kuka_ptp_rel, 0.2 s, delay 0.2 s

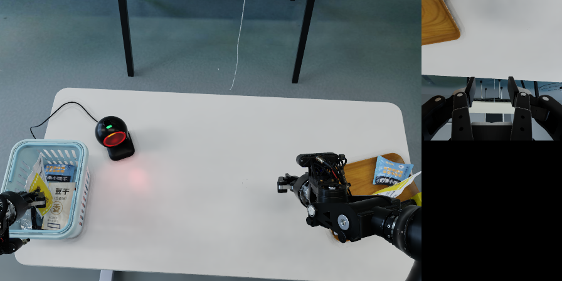R joints 120 -21 -52 102 -17 -2 -22, 439 -167 206, 54 7 -84, -14 99 0, 49. L joints -30 84 -27 -84 -100 27 5, 353 526 170, 53 4 -84, -6 100 1, 16. Camera 74 32 1167, 43 3 -90, 8 -100 0

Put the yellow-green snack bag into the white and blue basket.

R: GRIP(49.9)
L: PTP_REL {A1 -0.28, A2 -0.19, A3 -0.11, A4 0.10, A5 0.06, A6 0.76, A7 -0.20}
L: GRIP(44.9)
